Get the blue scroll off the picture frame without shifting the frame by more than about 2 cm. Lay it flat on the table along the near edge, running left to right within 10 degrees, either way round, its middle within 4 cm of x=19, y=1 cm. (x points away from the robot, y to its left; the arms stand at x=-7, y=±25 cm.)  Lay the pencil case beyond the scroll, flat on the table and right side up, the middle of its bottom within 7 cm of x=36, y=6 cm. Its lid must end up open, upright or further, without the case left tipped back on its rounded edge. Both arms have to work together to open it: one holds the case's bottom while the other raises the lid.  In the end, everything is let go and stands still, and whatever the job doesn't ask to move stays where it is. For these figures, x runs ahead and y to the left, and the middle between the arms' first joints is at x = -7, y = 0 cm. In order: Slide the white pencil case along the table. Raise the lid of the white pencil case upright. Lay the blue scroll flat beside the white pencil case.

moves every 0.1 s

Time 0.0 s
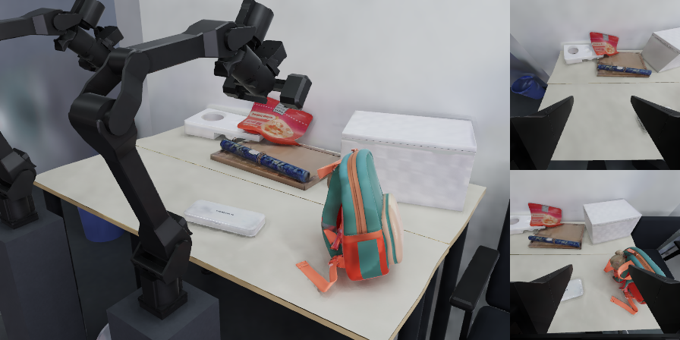C523 R513561489548563561579499439087 L413563563548563561579500438086

R500501501
R500504502497498499500
R501509504494495499500
R502512507492492498500
R502516509490490498500
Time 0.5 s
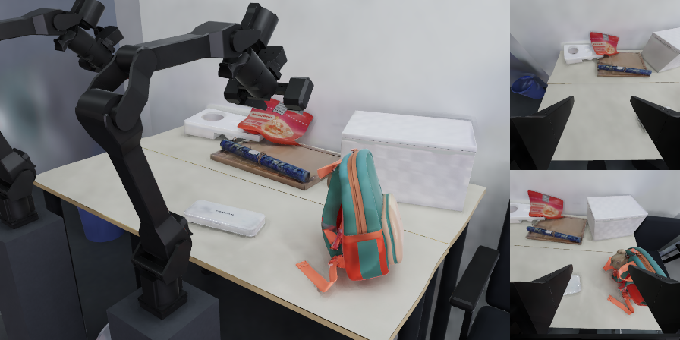C523 R514566491544568559584492446087 L413563563548563561579500438085

R502520510488487498500
R502524510487485498500
R502527511486483498500
R501529512485481498500
R501531511485479498500
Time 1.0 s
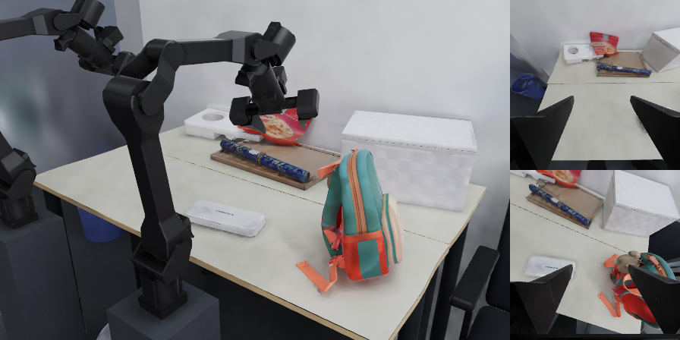C523 R515579496530580552595481476087 L413563563548563561579500438085

R500534511485477498500
R500536510485476499500
R499537510486475500500
R498538508487474501500
R497538507489473502500
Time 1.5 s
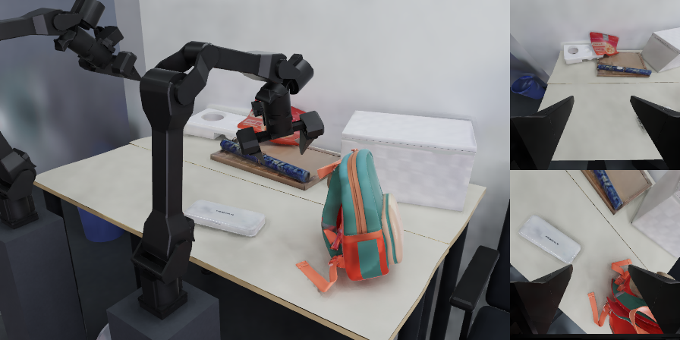C523 R514598500509591539596481523087 L413563563548563561579500438085

R496537505491473503500
R495537504492474504500
R494535503493475504500
R494534502494475505500
R493532501496477505500
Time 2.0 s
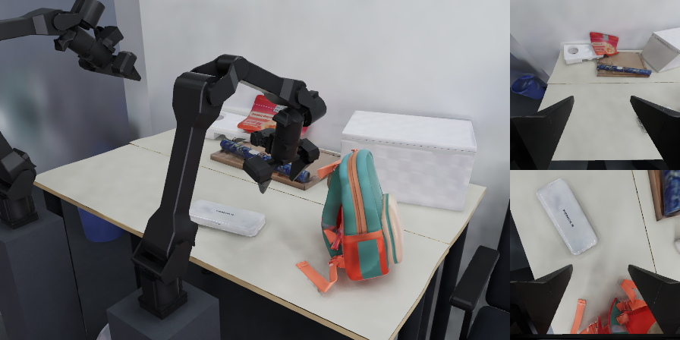C523 R511616501486595527577494564087 L413563563548563561579500438085

R493530500497478506500
R493527500499480505500
R494524499500482505500
R494521499500485505500
R494517499500487505500
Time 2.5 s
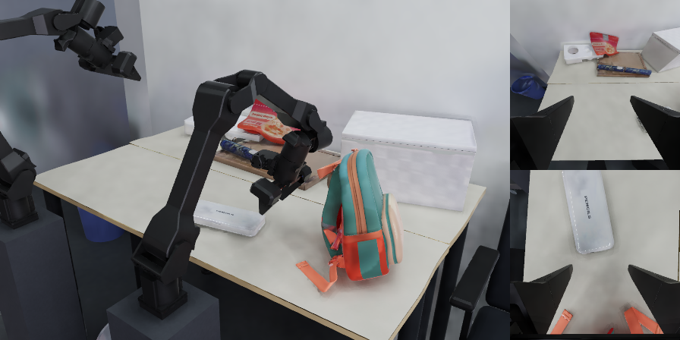C523 R508629501469593519554501584087 L413563563548563561579500438086

R495514499501490504500
R497509500501492502500
R499505500500496501500
hold
hold
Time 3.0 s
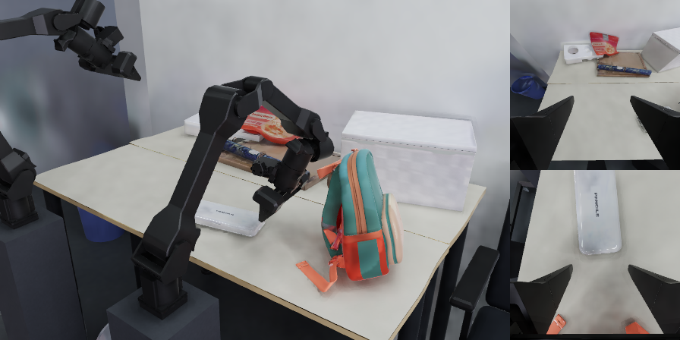C523 R507632500464592516546502589087 L413563563548563561579500438085

hold
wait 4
R496503502501504500500 L502506500500504502500
R491507501501509501500 L504511500500507503500
R491507501500509501500 L503512500500507504500
R493507500500507501500 L503510500500506503500
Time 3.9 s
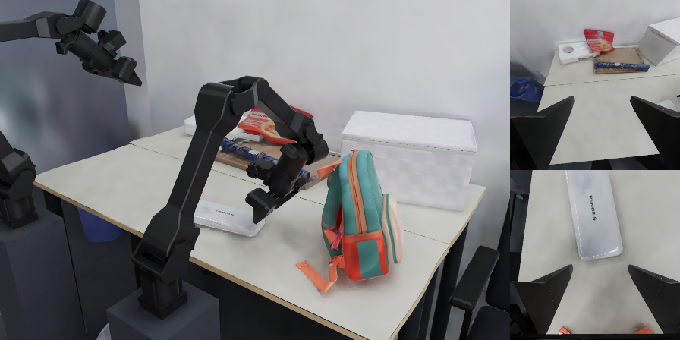C523 R504634501465592520555503584087 L414567563550565557573503432085

R494507501501506500500 L503511500500506503500
R494507499500506501500 L503510500500506503500
R496507500500504500500 L502509501500505503500
R497507500 L502508500500505503500
R498507500500502500500 L501508500499505503500
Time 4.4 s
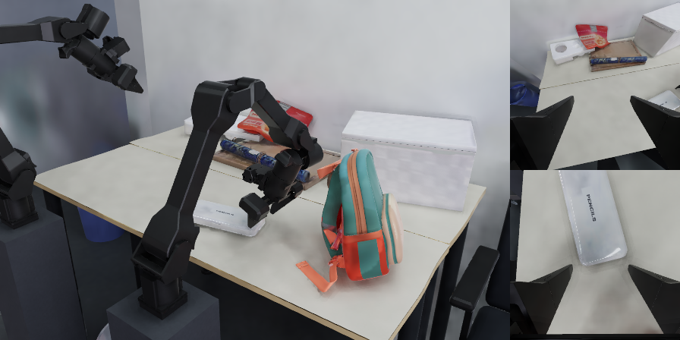C523 R502637501467592523560502580087 L415571563552568552566506425086

R499506500 L501507500500504502500
R499506499 L502506500500504502500
R499506499 L502507500500504502500
R499505500 L502505500500503501500
R500505500 L501505500500502501500
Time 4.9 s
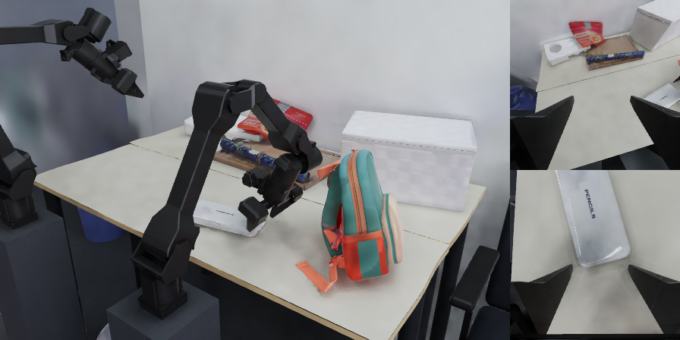C523 R502640501467592523562502579087 L416574563554569548561507421085

R499506499 L501505500500503502500
R499506499 L501506500500503502500
R500505499 L501506500499503502500
R500504499 L500506500
R499505499 L501505501500502501500
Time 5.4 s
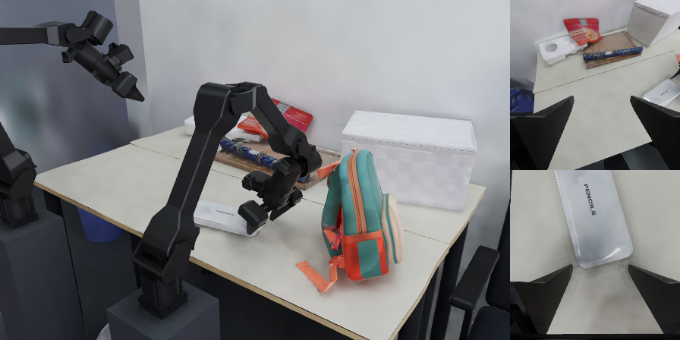C523 R502642501467592523562502579087 L416576563554571545558508419085

R499505499 L501506500500503502500
R499506499 L501505500500504502500
R500505499 L501505500500503501500
R500503500 L501503500
hold
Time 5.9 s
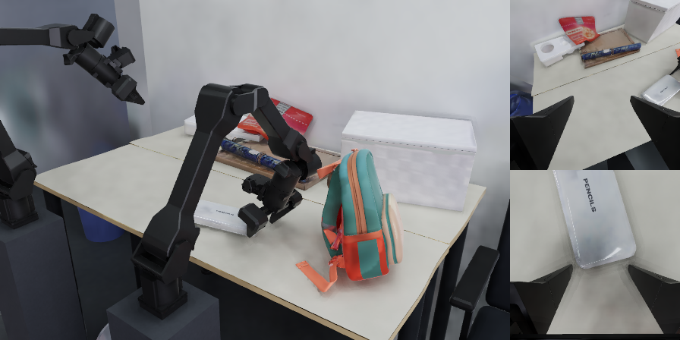C523 R502644501467592523562503579087 L417578563555571543554509416086

hold
hold
R498502503 L501506500500504502500
R495503507 L503513500500507504500
R496502506 L503511500500506503500
R496501505 L503510500500506503500
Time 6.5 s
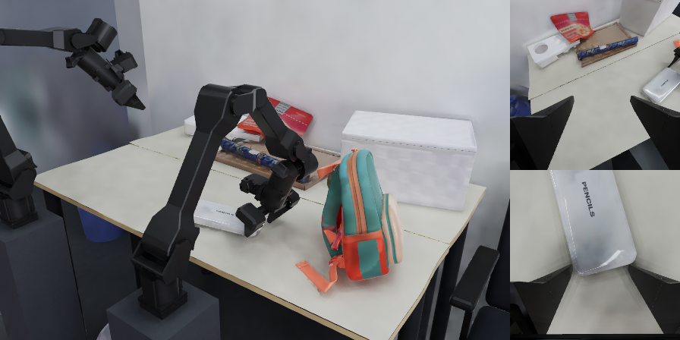C523 R500645502467592523561503579087 L417581563556573539547511413086

R496500505 L504512500500508504500
R496501504 L503510500500507504500
R495501504 L502510501500506504500
R495500503 L504512500500507504500
R496500503 L503510500499506503500
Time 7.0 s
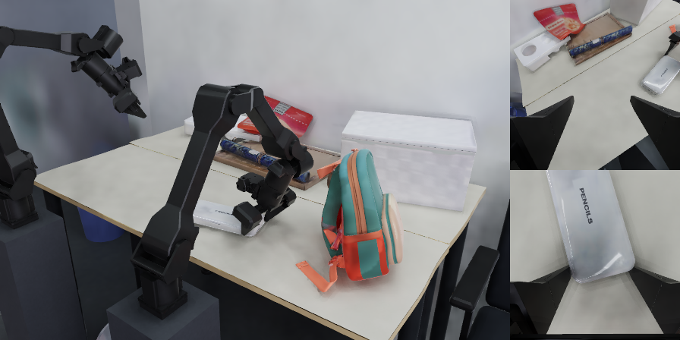C523 R498645505467592523561503579087 L419587563555577532535513407086

R498500501500500500490 L503510500500507503500
R500500500500500500490 L504511500500508503500
R500500500500500500492 L503510500500506503500
R500501500500500500493 L503510500500506503500
R500501500500500500493 L503511500500508504500
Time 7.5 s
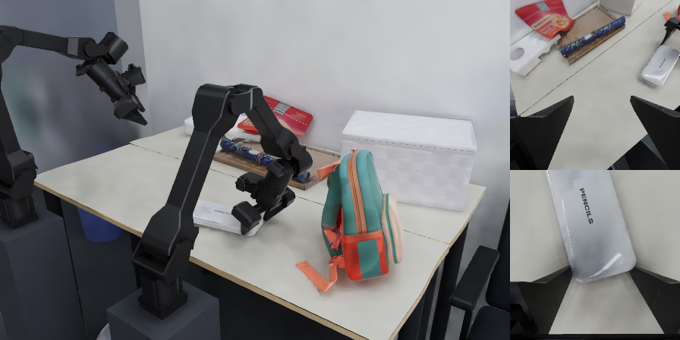C523 R498645505467592523561502579083 L420592563555580525524514404086

R500500500500500500493 L503510500500506503500
R495499502500503500504 L503510500500506503500
R491499503500505500500 L504512500500508504500
R489499503500505500500 L503512500500508504500
R490500504500505500500 L504512500500508504500
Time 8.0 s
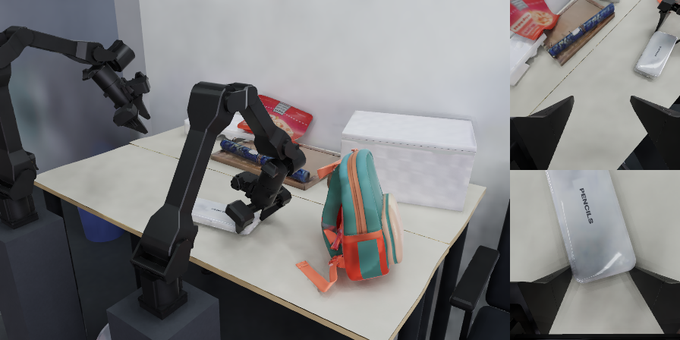C523 R494645506468592524566503575083 L421598563553583518510515402086

R490500504500506500500 L504513501500508504500
R492500503500504501500 L503509500500506503500
R491500503501504500500 L503509500500507503500
R490500503501505500500 L503512501500508504500
R492500503500504500500 L503509501500506503500
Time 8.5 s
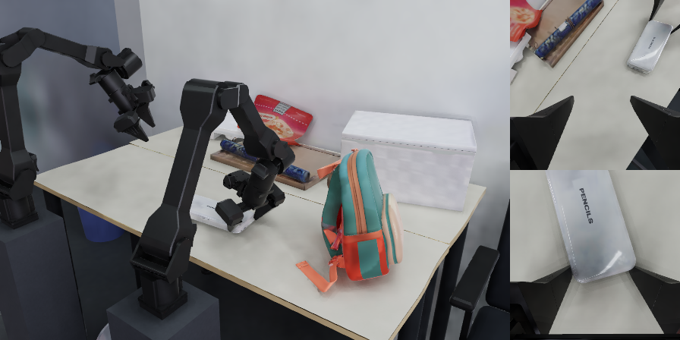C523 R490645508470591528572502569083 L423603563549586511496515401086

R493499503500504500500 L503509501500506503500
R491499504500505500500 L504512500500508504500
R489499504500506501500 L504514500500509504500
R489499504501506500500 L503514500500509504500
R489500504501506500500 L504513501500509504500
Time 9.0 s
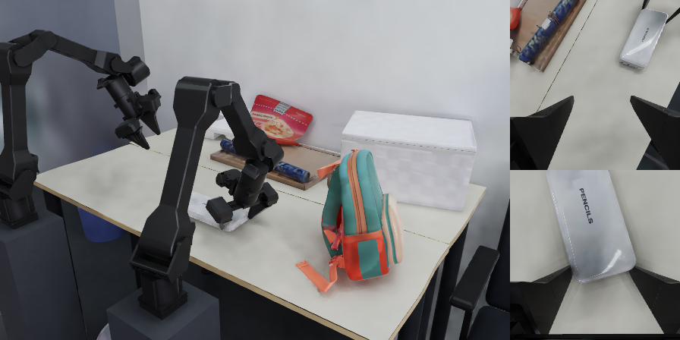C523 R485645509473591530578502563083 L424609563545589504482514403086

R489500504500506500500 L504513501500508504500
R489499504500506501500 L504513501500509504500
R490499504500506500500 L504514501500509505500
R490500504501506500500 L504513500500509505500
R489500504501506500500 L503513500500509504500
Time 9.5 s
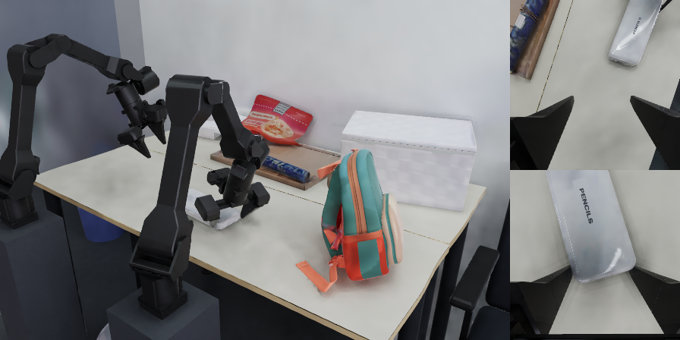C523 R479645511476591533584502555083 L426616564539592497466511407086

R488500504500506500500 L503514500500509504500
R490499504500506500500 L503514500500508504500
R490500503500506500500 L504514500500508505500
R489500504501506500500 L504514501500509505500
R491499504501505500500 L503511501500508504500
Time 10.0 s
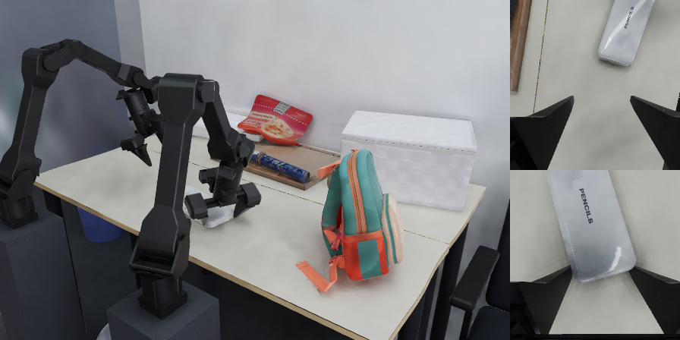C523 R474645513480591536589502546083 L428623564531595491452508413086

R490499504500505501500 L503511501500507503500
R490499504500505501500 L504512500500508504500
R492500503500504500500 L503511500500507504500
R494500505503502501514 L503509501501507503500
R496500507506501502500 L503510501500507503500
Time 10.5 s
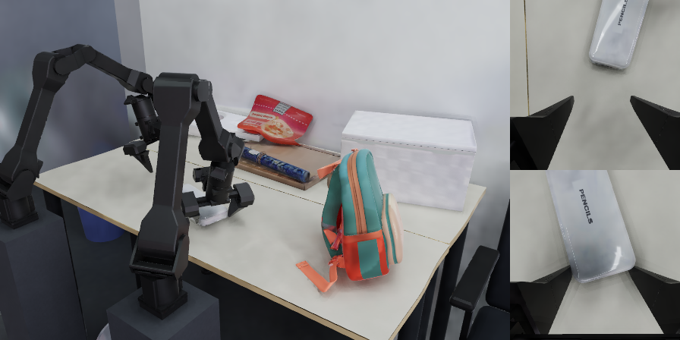C523 R470645516481590539591502541084 L429629564524596488441505419086

R496499507506501503500 L503510501500506503500
R497499505505500502500 L503509501500506503500
R498499504503500501500 L502509501500506503500
R499500504503500501500 L502508501501505503500
R498499504 L502506500501505502500
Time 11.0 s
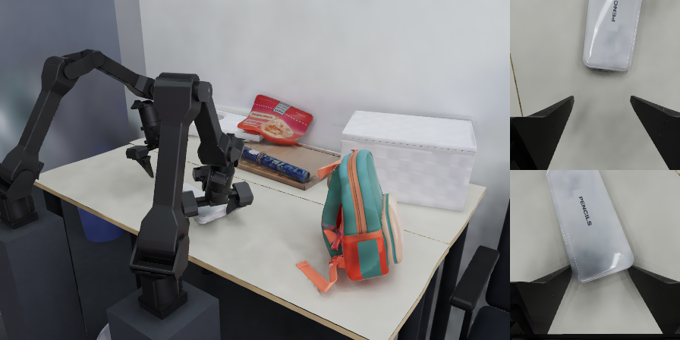C523 R469644518479586545592501540085 L430633564518597485433501426086

R498500503503500501500 L502506500500504502500
R498500502 L502506501500504502500
R499501502502500502500 L501506500500504502500
R499500503 L501504500500503501500
R498500503502500501500 L502504500500503501500
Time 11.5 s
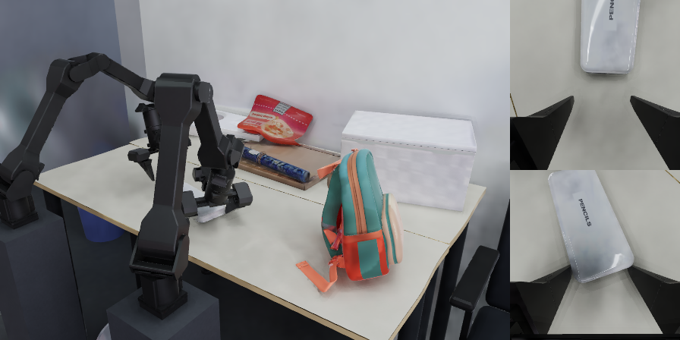C523 R468644519477584548591502540085 L431636565515598484428500430086

R499499502502500501500 L501504501500503502500
R499500501 L501504501
R499500501501500500500 L501503501500502501500
R499500502502500500500 L501504500500502501500
R499501502 L502504501500503501500
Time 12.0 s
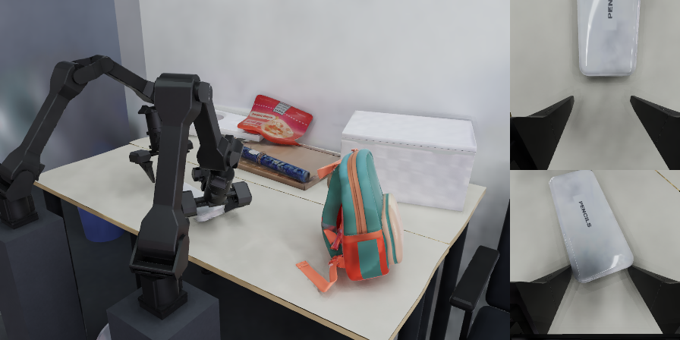C523 R468644521476583551591501541085 L431638565512598483426498433086

R499501502502500501500 L501503501501503501500
R499500502 L501504501501503501500
R499500502502500501500 L502504500500503501500
R498500502 L501505500500503502500
L501502501
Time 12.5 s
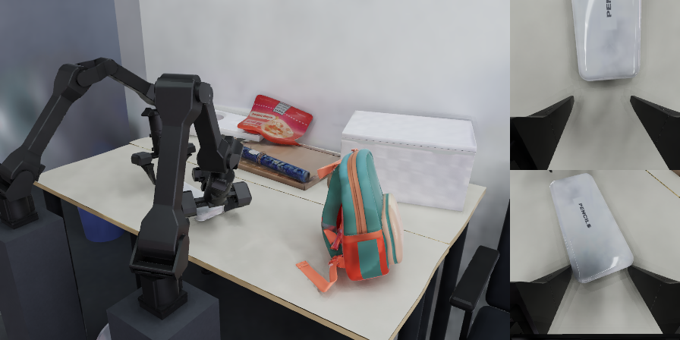C523 R467644522475581553591501540085 L432640565509598483422497437086

hold
hold
hold
hold
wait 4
R500500500500499500500 L500501496500498500500
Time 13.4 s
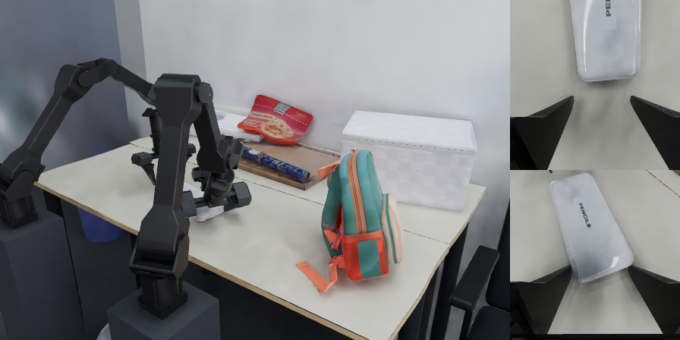C523 R467644522475581553591502540085 L432640565509598483422496437086

R499501500499497500500 L502503491500497500500
L501503491499497500500
R499500501500497500500 L501502493500497500500
R500500501500496500500 L501502493500497500500
R500499501500496500500 L501503493500497500500
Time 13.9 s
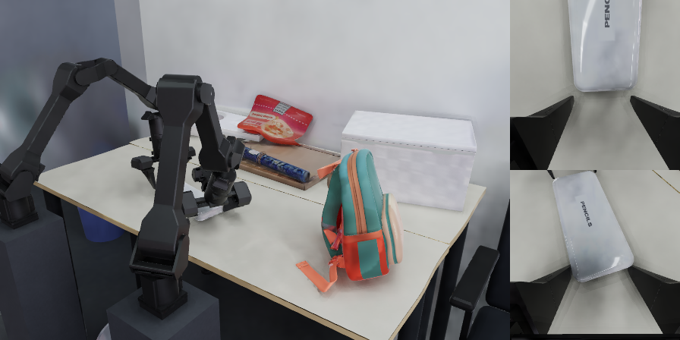C523 R467645522472581551589502545085 L433641561509598483425496434086

L502502493
L503501494
L504500495
R500500500500500500488 L504500495
R500500500500500500488 L503500496
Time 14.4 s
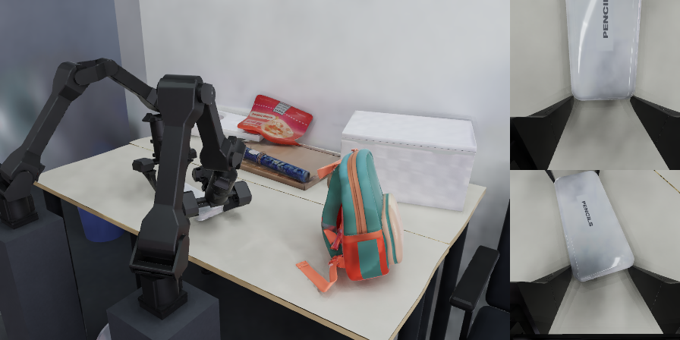C523 R467644522472581551589502546083 L434642558509598484426496433086

R500499501500500500490 L502501496
R500499500500500500492 L502500498
R500500500500500500493 L501499499500499500492
R500500500500500500493 L500499500500499500492
L500500500500500500493
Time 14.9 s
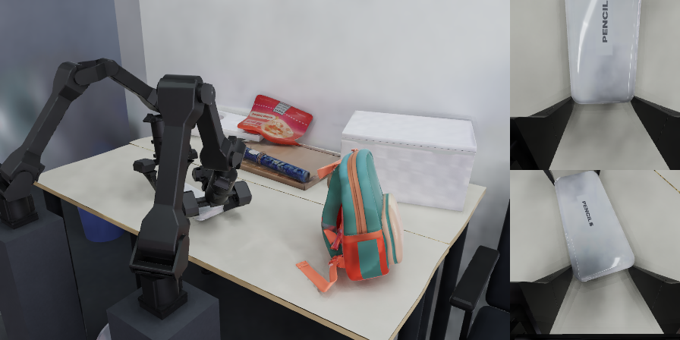C523 R467644522472581551589502546082 L435642558509598484426496432083

L500500500500500500495
L500499500500500500495
L500500500500500500495
L500500499500500500505
L500500500
L500500499499500502500
L500499500497500503500
L501497501496500504500
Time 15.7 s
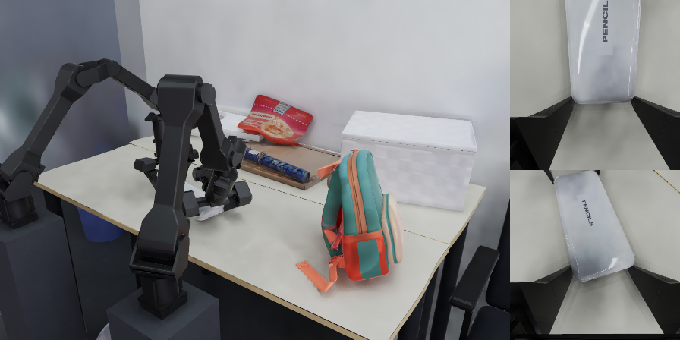C523 R467644522472581551589502546082 L435641558507598482427493433083

L499498499495500505500
L499497499495500505500
L499497500495500506500
L500498500495500506500
L500497500494500506500
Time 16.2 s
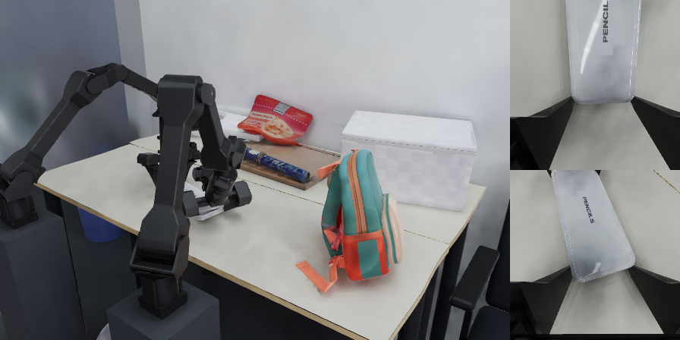C523 R467644522472581551589502546082 L435640558498596473428480434083

L500497500494500507500
L500496501494500507500
L499497500494500507500
L499497500494500507500
L500498500496500504500
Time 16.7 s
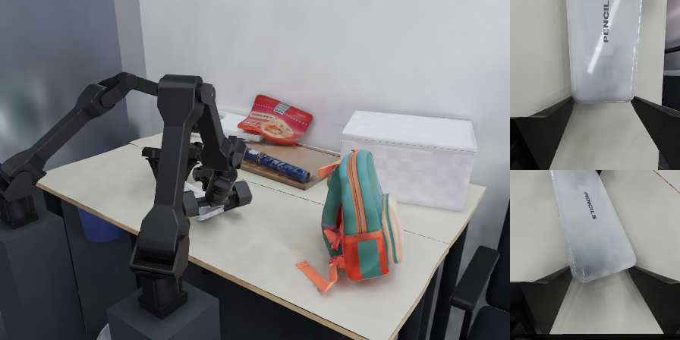C523 R467644522472581551589502546082 L436638558488592463431466436083

hold
hold
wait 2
R500500500500500500509 L500500500500500501514
hold
hold
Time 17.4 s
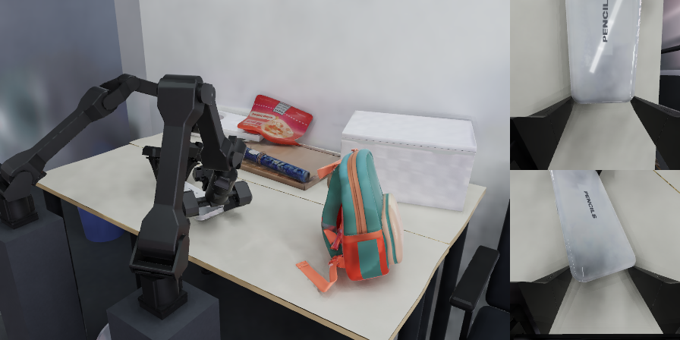C523 R467644522472581551589502546083 L436638558487592463432464436085

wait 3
L495500504
L491499509500499499500
L490499509
L491499505501495497490
L491498501502492495490
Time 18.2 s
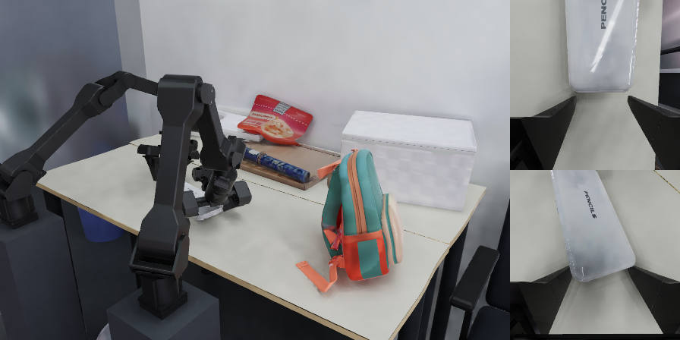C523 R467644522472581551589502546083 L432638561491592463433467434075

L491498497502487493485
L491498494502484492488
L491498493503483490480
L492498492503483490491
L491498493504483491479
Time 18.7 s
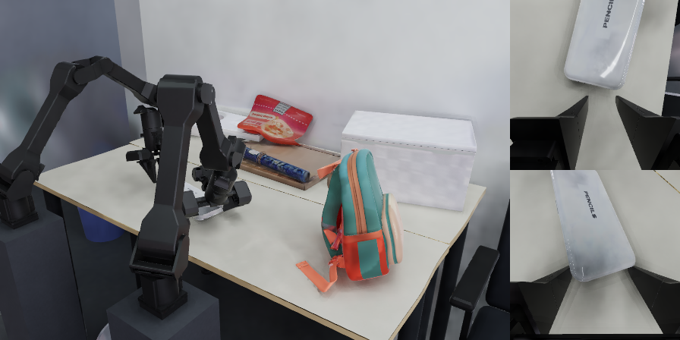C523 R467644522472581551589502546083 L427637557515594469450480416040

L492497493505483491492
L492499493506483493480
L493499493506482494495
L495499492506482493484
L496498492506481492500
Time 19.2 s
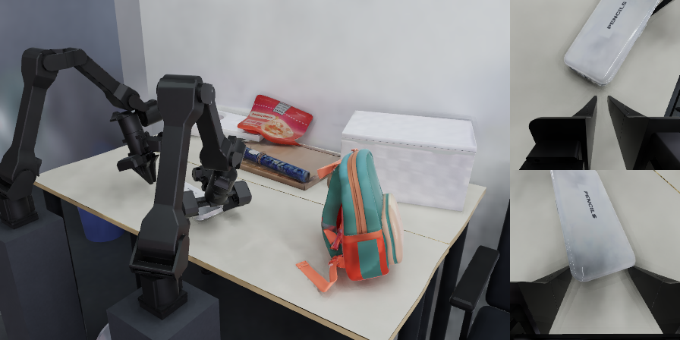C523 R467644522472581551589502546083 L423636553533593486477493403011

L498499493504485493493
L500500494503489494500
L500499496503491495500
L500499496502491495500
L501499496502491494500
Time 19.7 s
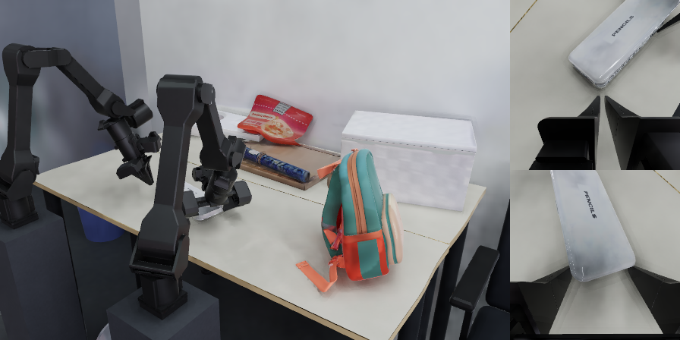C523 R467644522472581551589502546083 L423636549543590498496500400007

L502500495502491494500
L502499496502491494500
L501501495501491494500
L502500495501492493500
L503500495500492493500
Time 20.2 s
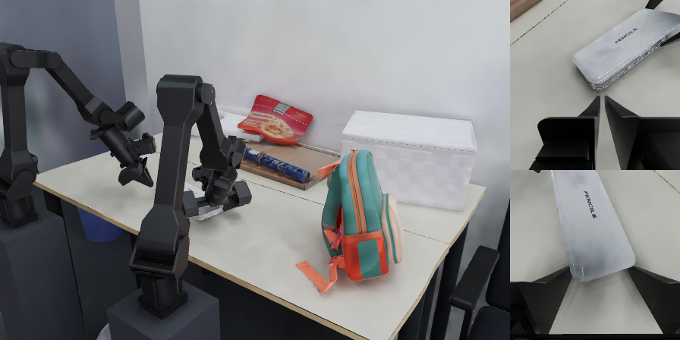C523 R467644522472581551589502546083 L424636547552585508511503401007

L503500495500493493493
L503500495500493492493
L505500493500490490500
L508500491500487487500
L508501491501484488500
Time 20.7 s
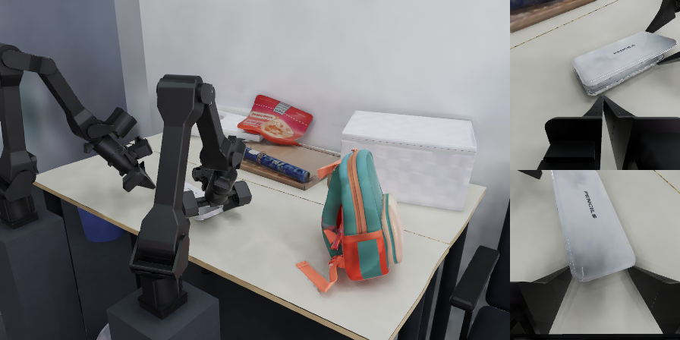C523 R467644522472581551589502546083 L427637543563575519529500404000

L508500491502483489500
L510500494503486492500
L512499498502488493500
L513500502501493496500
L512500505501497498500
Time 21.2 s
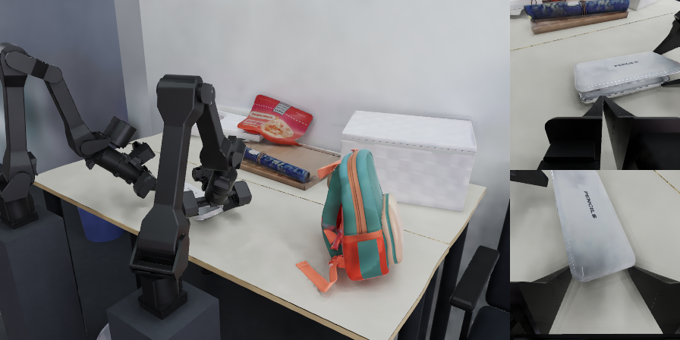C523 R467644522472581551589502546083 L432637541565567535548499412000

L509499505
L509497506
L510496506
L509491506
L505489504
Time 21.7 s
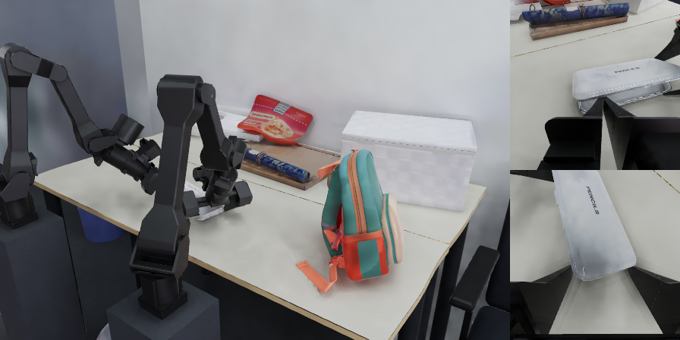C523 R467644522472581551589502546083 L436635544566567535547500412000

L504487504
L505487505
L507487506
L508487506
L506489505
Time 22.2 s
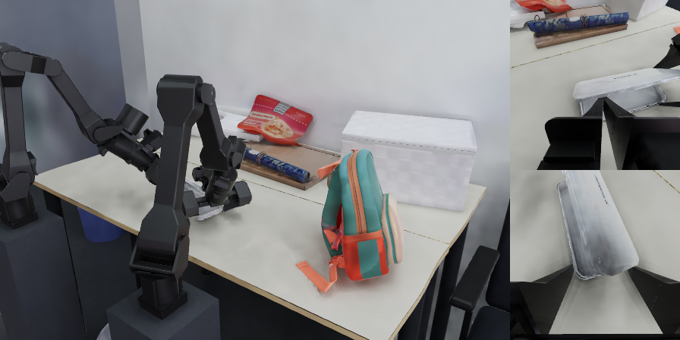C523 R467644522472581551589502546083 L439629546565567535548500412000

L506491507
L508490508
L509489509
L507492507
L508494507
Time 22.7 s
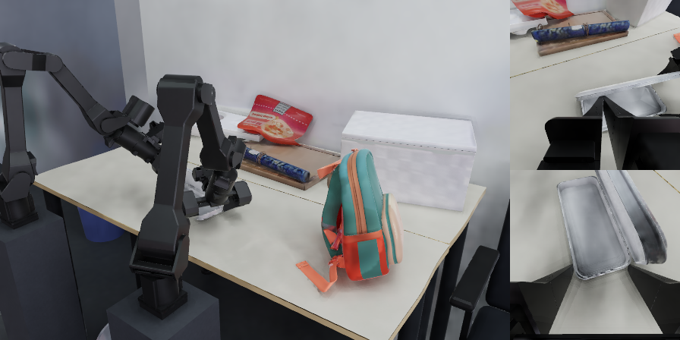C523 R467644522472581551589502546083 L443625550565567535548499412000

L509494508
L510494510
L509495509
L508497507
L508497507
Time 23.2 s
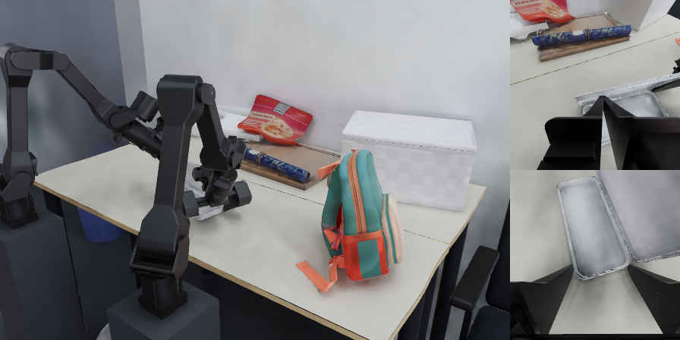C523 R467644522472581551589502546083 L447623554565567535548499412000

L507499507
L506499507
L506499505
L506499505
L504499503
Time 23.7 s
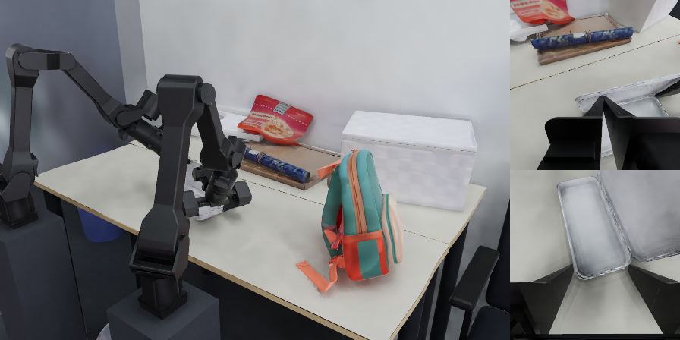C523 R467644522472581551589502546083 L450623557565567535548499412000

L503500504
L504500504
L504501503
L504500504
L503502504
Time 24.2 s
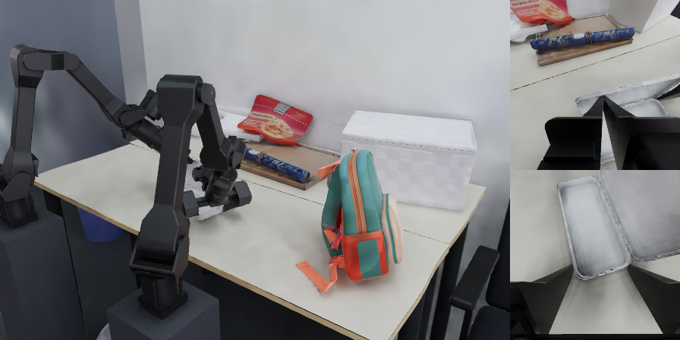C523 R467644522472581551589502546083 L452624558565567535548499412000

L504499504
L503500504
L503501504
L504500503
L504500503
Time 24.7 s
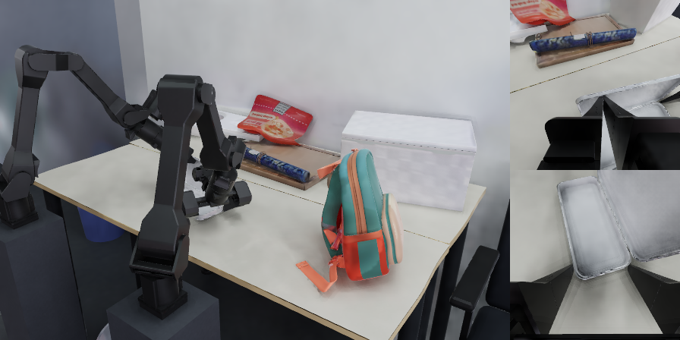C523 R467644522472581551589502546083 L454624560565567535548499412000

L503500503
L502500503
L501499502
hold
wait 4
R500501500500500500514 L498497498
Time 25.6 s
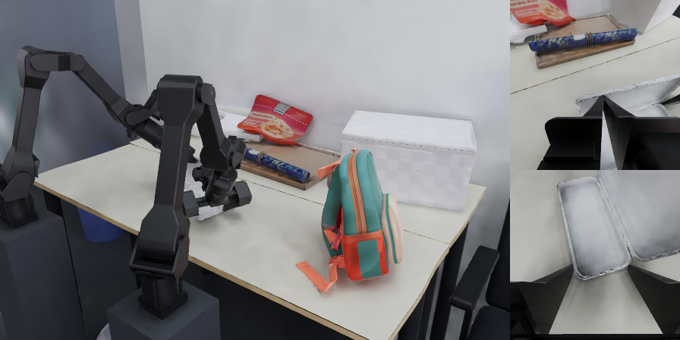C523 R467644522472581551589502546083 L454624561565567535548499412000

L495494497
R503498495 L492493496
R507496491499501499500 L491494495
R510495489 L492493495
R510495490 L492493495
